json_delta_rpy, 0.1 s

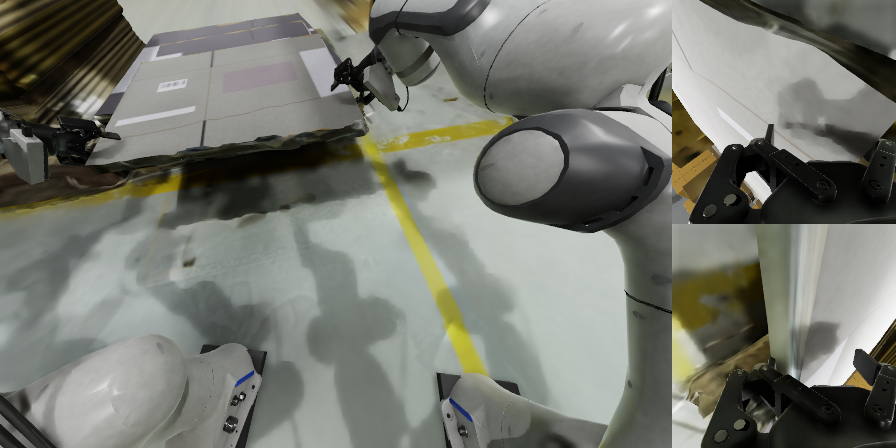R 820 78 263, 22 72 -66, -24 69 68, 88. L 544 743 254, 63 -35 -69, -31 70 -64, 87. Camera 125 10 605, 49 9 -86, 10 -99 -5

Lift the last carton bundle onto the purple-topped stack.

{"right": {"position": {"x": 0.0, "y": 0.4, "z": -0.3}}}
